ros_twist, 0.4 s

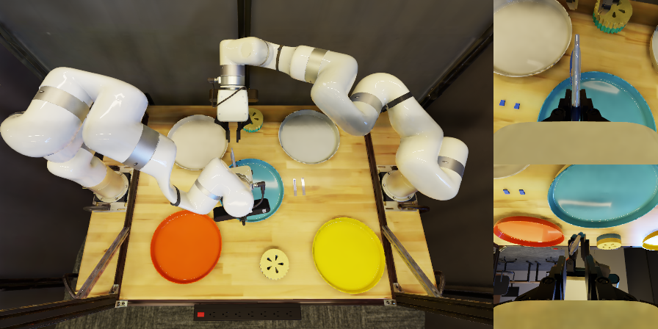R 117 80 195, -79 0 -61, 0 -100 -1, 21. L 27 74 128, 59 7 -81, 17 -98 4, 10. Camera -306 39 1015, 37 -1 -93, 0 -100 0

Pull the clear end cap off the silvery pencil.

right_twist: {linear: {x: 0.000, y: 0.000, z: 0.001}, angular: {x: 0.00, y: 0.00, z: 0.00}}
right_gripper: {position: 0.022}
left_twist: {linear: {x: 0.004, y: 0.007, z: 0.013}, angular: {x: 0.11, y: -0.05, z: -0.38}}
left_gripper: {position: 0.004}
